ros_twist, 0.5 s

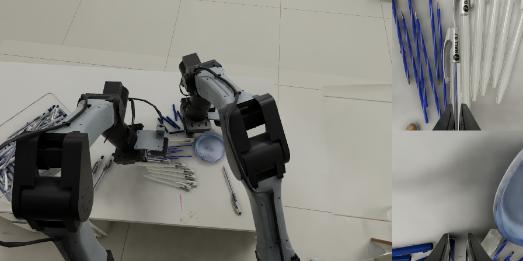R 399 -6 14, -7 22 -97, -98 -18 3, 16. L 309 117 34, -6 -32 -94, -100 7 5, 7. Camera -35 -16 839, 46 -1 -89, -2 -100 0

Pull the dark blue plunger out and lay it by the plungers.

right_twist: {linear: {x: -0.018, y: -0.095, z: 0.080}, angular: {x: 0.01, y: 0.01, z: 0.00}}
right_gripper: {position: 0.052}
left_twist: {linear: {x: 0.002, y: -0.010, z: 0.041}, angular: {x: 0.35, y: -0.01, z: 0.00}}
left_gripper: {position: 0.000}
